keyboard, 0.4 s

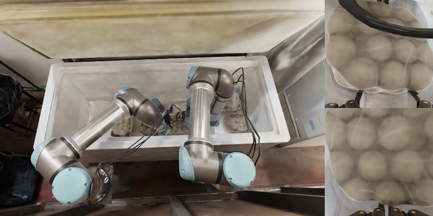R 223 1473 447, 12 98 -17, -2 18 98, 7. L 55 1488 440, 40 88 -25, -1 -27 -96, 68. Camera 1529, -1 93 36, 100 1 0

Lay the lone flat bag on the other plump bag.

R> r19 x1 L> r19 x1
